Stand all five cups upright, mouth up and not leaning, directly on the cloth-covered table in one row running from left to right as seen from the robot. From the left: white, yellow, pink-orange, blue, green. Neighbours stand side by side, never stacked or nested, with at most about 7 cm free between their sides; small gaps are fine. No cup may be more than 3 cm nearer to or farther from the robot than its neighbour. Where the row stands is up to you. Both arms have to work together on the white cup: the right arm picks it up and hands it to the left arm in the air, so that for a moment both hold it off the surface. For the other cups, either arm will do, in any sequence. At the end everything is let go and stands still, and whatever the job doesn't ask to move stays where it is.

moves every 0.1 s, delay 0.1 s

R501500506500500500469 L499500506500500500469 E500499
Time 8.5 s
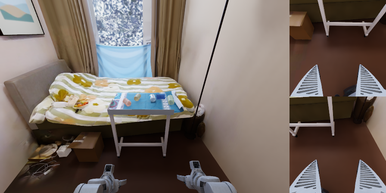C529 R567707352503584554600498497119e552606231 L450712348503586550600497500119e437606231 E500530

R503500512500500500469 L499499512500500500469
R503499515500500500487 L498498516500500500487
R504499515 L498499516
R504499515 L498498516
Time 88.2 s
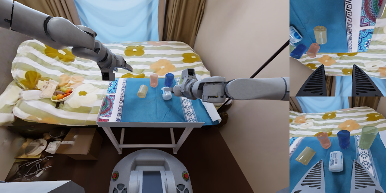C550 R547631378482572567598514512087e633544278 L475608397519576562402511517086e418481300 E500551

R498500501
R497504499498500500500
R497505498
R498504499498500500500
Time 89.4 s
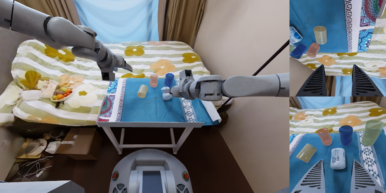C550 R545634377481575564598515512087e631543281 L475608397519576562402511517086e418481300 E500551

R498500501
R497502500
R497503500499500501500
R498502500
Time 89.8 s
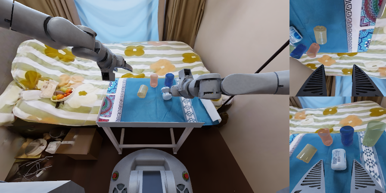C550 R544635377481575563598515512087e631542282 L475608397519576562402511517086e418481300 E500551

hold
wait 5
R499505502
R499510503
R499513503500501500500
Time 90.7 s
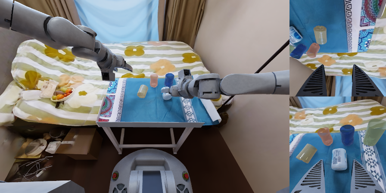C550 R543636378480575563598516512087e630543283 L475608397519576562402511517086e418481300 E500551

R499512503
R498511502
R498510502
R499510502
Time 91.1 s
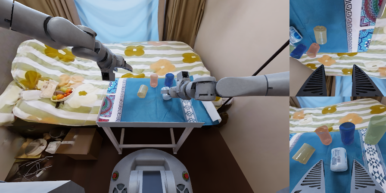C550 R543640380481575563598516511087e629545285 L475608397519576562402511517086e418481300 E500551

R499509501500501500500
R499508501
R500508501
R501507501
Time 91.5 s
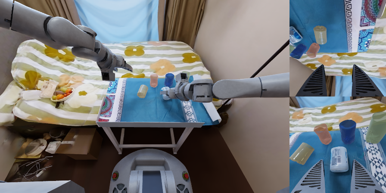C550 R542644381481575563598516510087e627546286 L475608397519576562402511517086e418481300 E500551

R500504500
R500504500
R500505500
R500505500
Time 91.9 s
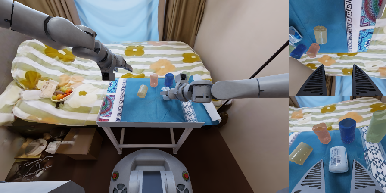C550 R542645381481575563598516510087e627547287 L475608397519576562402511517086e418481300 E500551

R499505500
R500504500e498498504
R500504500e498497504
R500501503
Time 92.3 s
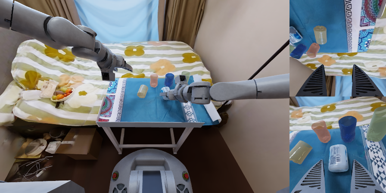C550 R542647381481575563598516510087e626547288 L475608397519576562402511517086e418481300 E500551

R500502501
R500504500
R500505499
R501506498
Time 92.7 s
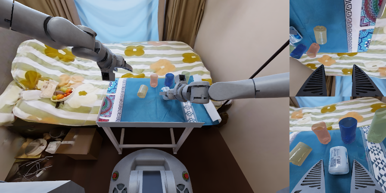C550 R542647383481575564598516510087e626547288 L475608397519576562402511517086e418481300 E500551

R501506498
R501506499
R500505499
R500504498
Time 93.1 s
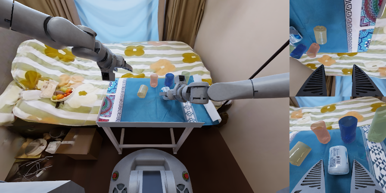C550 R542648383481575563598516510087e625548289 L475608397519576562402511517086e418481300 E500551

R501503498
R501503498
R501503498
R501502497
R501502498
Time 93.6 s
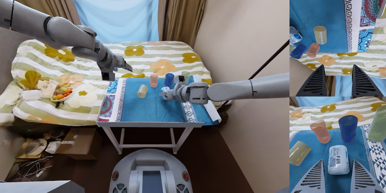C550 R541649383481575563598516510087e625548289 L475608397519576562402511517086e418481300 E500551

hold
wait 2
R500500500500500500495
R500500500500500500495
R500500500500500500493
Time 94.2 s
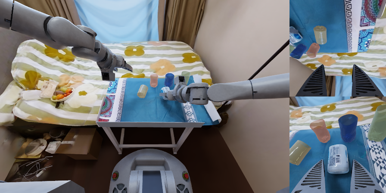C550 R542649383481575563598516510084e625548289 L475608397519576562402511517086e418481300 E500551

R500500500500500500493
R500500500500500500493
R500499500500500500493
R500499500500500500493
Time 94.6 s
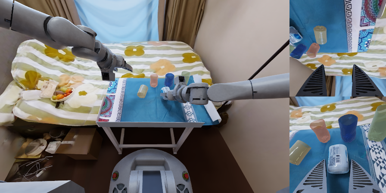C550 R542649382481575563598516510072e625548289 L475608397519576562402511517086e418481300 E500551

R500500500500500500493
R500500500500500500493
R500499500500500500493
R500499500500500500495
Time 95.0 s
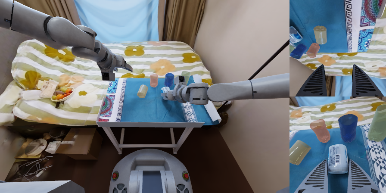C550 R542649382481575563598516510063e625548289 L475608397519576562402511517086e418481300 E500551

R500500500500500500495
R500500500500500500507
hold
hold
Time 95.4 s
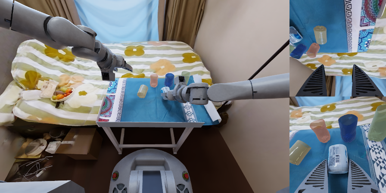C550 R542649382481575563598516510063e625548289 L475608397519576562402511517086e418481300 E500551

hold
R500494500 L500500500500501501500
R500488500 L501499500500503502500
R500484501 L502498500500504502500
R500482502 L502498500500504502500
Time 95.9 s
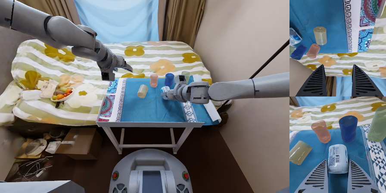C550 R542647382481576563598516510063e626546288 L475608397520577561402510519086e418481300 E500551

R500484503 L501499500500503502500
R499485503501498499500 L501498499501504502500e497501498
R499483503501497499500 L501498499501506502500e496501497
R498481504501498499500 L503498498500506502500
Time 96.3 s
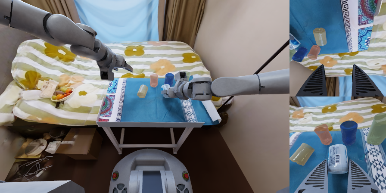C550 R541642382481576563598515512063e627544288 L476607396521577560403507524086e418480299 E500551

R497481504501498499500 L502498500501505503500
R498482503501497499500 L502498500501505503500
R499482504502497499500 L502498498500506503500
R498486504 L500498500500504502500e497501498
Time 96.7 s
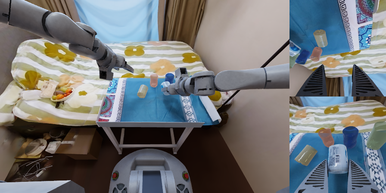C550 R541636382480575562598513516063e628541288 L477607396523577559405503532086e418479299 E500551

R496486504502496499500 L501498500501505503500e496502498
R494485505503493498500 L502499498501508503500
R494483506503491497500 L504498497501509504500
R494484505503492497500 L502497499501508504500
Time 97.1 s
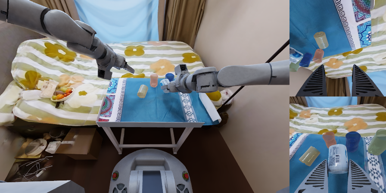C550 R539631383476574562596511524063e629538288 L478606395526578558409499542086e418479298 E500551

R494485507504490496500 L503497499502510504500
R491487507505487495500 L503497498502511505500
R495491506504490496500 L503497498501509504500
R494493506505488496500 L503497499502510504500e498500498
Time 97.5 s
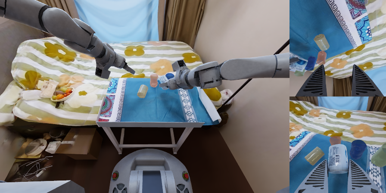C550 R536626385471572563592504539063e629536289 L480605394529578555416493554086e419477298 E500551

R491493507507485494500 L504497498502512505500e497500498
R496495505504491496500 L502498498501506503500
R494496505504491496500 L502499498501506502500
R492496507507486494500 L504498498502510503500
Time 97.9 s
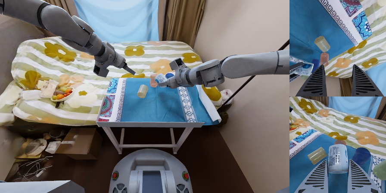C550 R533624387465570562585496553063e629534289 L482604393532578554423488563086e419477298 E500551

R490496508508484494500 L503497498503511504500
R490497508509484494500 L503497498503510505500
R490498507509484494500e499505501 L505497499502510504500
R489497507509485494500e498505501 L505497498502510503500e498501499
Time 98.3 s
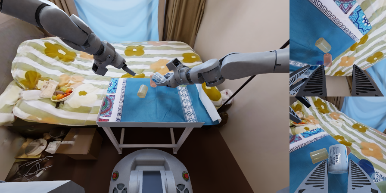C550 R528623390456565562569481569063e628534290 L483604392535578551434482573086e419476297 E500551

R491501506509486494500 L503497499503509503500e495503499
R490500507509485494500 L504499498502509503500
R489500506510485494500 L505500498502509503500
R488499507511486495500 L504499499503509503500
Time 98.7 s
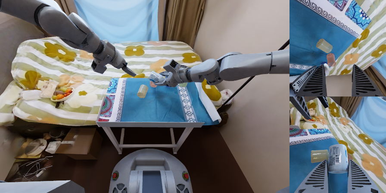C550 R524622393449561560550465579063e627535291 L485603392539578549445477581086e419476297 E500551

R487499507511486495500 L504500499502508503500
R488501506511486495500 L504499500502508502500
R488501506511486495500 L505499500503508502500e496504500
R488501505511486495500 L504501500502507502500e496505501
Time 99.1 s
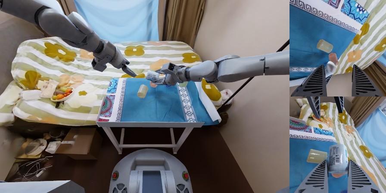C550 R519622397440555558527446579063e625536293 L487602392542578547458471586086e419476298 E500551

R488501505511487495500e494510504 L504502499501506502500
R489501505511488496500e494511503 L503502500502505502500
R492502503507492498500 L504500500502504501500
R492501502506493498500 L504502500501503501500
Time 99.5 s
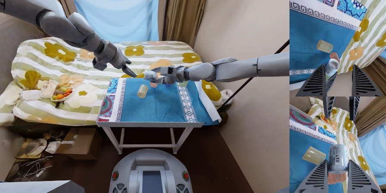C550 R516622399435551556512434574063e624539295 L488603392543578545464469588086e419478298 E500551

R491500503508491497500 L503503500501503501500
R492500504509491497500 L503503500501504501500
R493501503508493498500 L503503501501503501500
R493501502507494498500 L503503501500502501500
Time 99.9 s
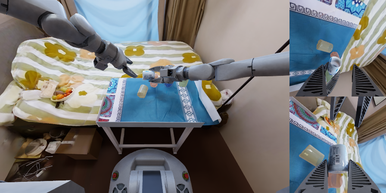C550 R513621401430547554501426567063e621540297 L490604392544578545468467589086e420478299 E500551

R493502502506494498500 L503503501500502500500
R494501502506495499500 L503502501501502500500e498505502
R496501501504496499500 L502502501
R496501501504496499500 L501503501
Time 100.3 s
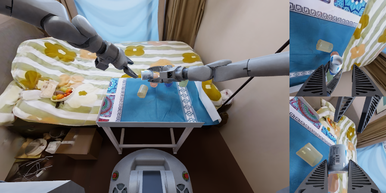C550 R511622402427544552494420559063e619542298 L491605392545577544470467589086e420479300 E500551

R495500501505496499500 L501503501500501501500
R495500501504497499500 L501502502
R496500501503497499500 L502502502
R496500501504497499500 L502502501
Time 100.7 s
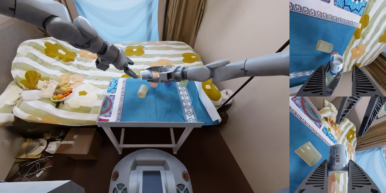C550 R510622402426543551490417555063e618543299 L491606393545578544471466590086e421480301 E500551

R497500501504497499500 L502502501501501500500
R497500500503497500500 L502502501
R497500501502498500500 L502501501
R497501500502498499500 L501501502
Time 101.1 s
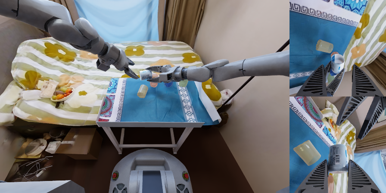C550 R509622403424541550487415550063e616543300 L492607393545578544471466590086e421481302 E500551

R496499501503498499500 L502501502
R497499501503498500500 L502501502
R497500500503498500500 L502501502
R497500500503498500500 L503501503
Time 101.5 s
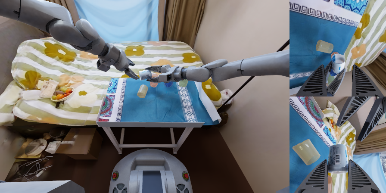C550 R508622404424540550485413547063e616544301 L492608393545578544471466590086e421481302 E500551

R497500501503497500500 L503501503500501500500
R497500501503497499500 L502501502
R497499500 L502501501
R497498500 L502500500
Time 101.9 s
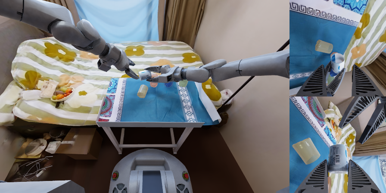C550 R507622404422540549482412543063e614545302 L492608394545578544472466590086e422482303 E500551

R499498501
R499498501
R499498501
R499498501
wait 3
L503504503
L506509505
L506513505
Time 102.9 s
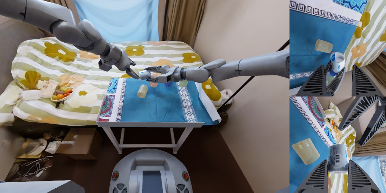C550 R507622404422539549482411543063e614545302 L494609395546578543472466590086e423482304 E500551

L503509504
L504508504
L505509505
L505511505
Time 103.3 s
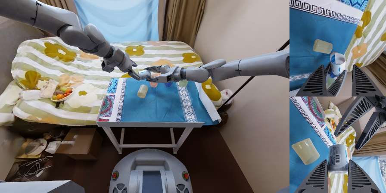C550 R507622404422539549482411543063e614545302 L496613397546578543473466590086e425485307 E500551

L505510504
L503506502
L502505502
L503505504
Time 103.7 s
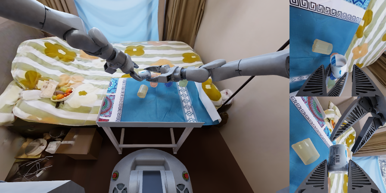C550 R507622404422539549482411543063e614545302 L498616398546578543473466590086e427488309 E500551

L504506504
L503506503
L502506503
L502505503
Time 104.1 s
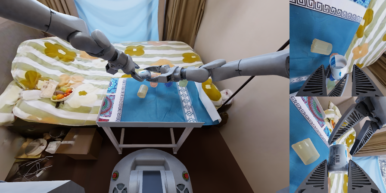C550 R507622404422539549482411543063e614545302 L499618399546578543473466590086e429489311 E500551

L503504503
L502503502
L501503502
L501503502
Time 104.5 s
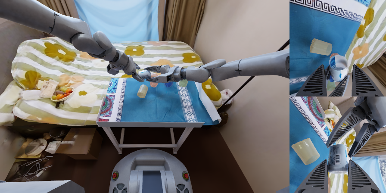C550 R507622404422539549482411543063e614545302 L500620400546578543473466590086e430491312 E500551

L502502502
L502502502
L501502502
L501502502
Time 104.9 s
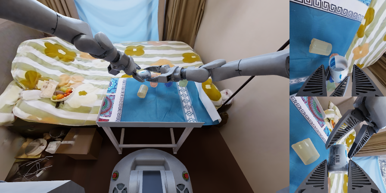C550 R507622404422539549482411543063e614545302 L500621401546578543473466590086e431491312 E500551

L501502502501499499500
L501502502
L500503500
L500503501
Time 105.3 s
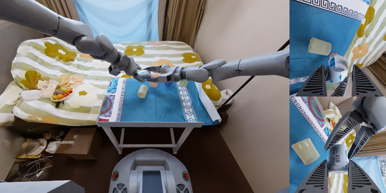C550 R507622404422539549482411543063e614545302 L501622401546577544472466590086e431493313 E500551

L500502502
L501502502
L501502502
L501502502
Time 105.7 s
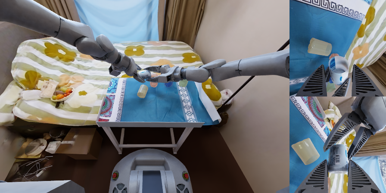C550 R507622404422539549482411543063e614545302 L501623401546577544472466590086e431493313 E500551

L500501502
hold
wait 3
L500500501500500500495
L500500500500500500495
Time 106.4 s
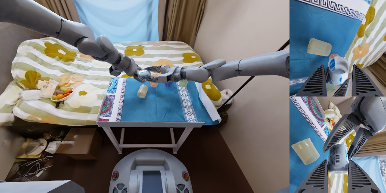C550 R507622404422539549482411543063e614545302 L501623402546577544472465590086e432494314 E500551

L500500499500500500493
L500500499500500500493
L500500500500500500493
L500500500500500500493
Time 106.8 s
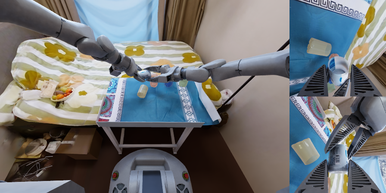C550 R507622404422539549482411543063e614545302 L502623402546577544472465590075e432494314 E500551

L500500500500500500493
L500500500500500500493
L500500500500500500493
L500500500500500500493
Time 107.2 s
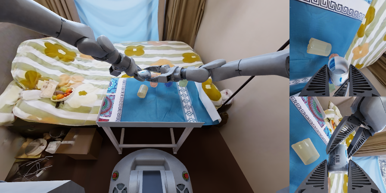C550 R507622404422539549482411543063e614545302 L502623402546577544472465590063e432494314 E500551

L500500500500500500493
L500500500500500500493
L500500500500500500495
L500500500500500500495
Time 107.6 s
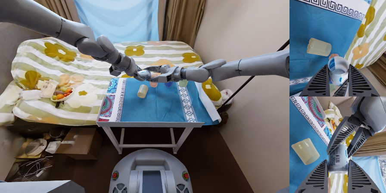C550 R507622404422539549482411542063e614545302 L502623402546577544472465590061e432494314 E500551

L500500500500500500507
hold
hold
hold
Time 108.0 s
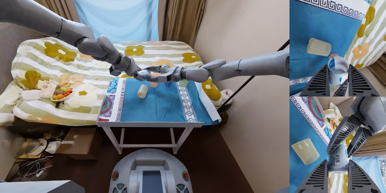C550 R507622404422539549482411542063e614545302 L502623402546577544472465590061e432494314 E500551

R500500500500500500525
R500500500500500500525
R500500500500500500515
hold
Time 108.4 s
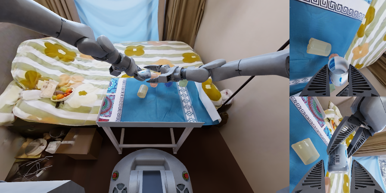C550 R507622404422539549482411542087e614545302 L502623402546577544472465590061e432494314 E500551

hold
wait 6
R504497496
R509495494
R513494494
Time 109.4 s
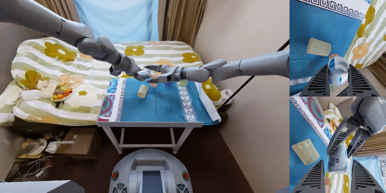C550 R508620403422539549482411542087e616544301 L502623402546577544472465590061e432494314 E500551

R514495493
R513494493499501500500 L499500500
R513494493 L499500500501501501500
R514494494 L498500500
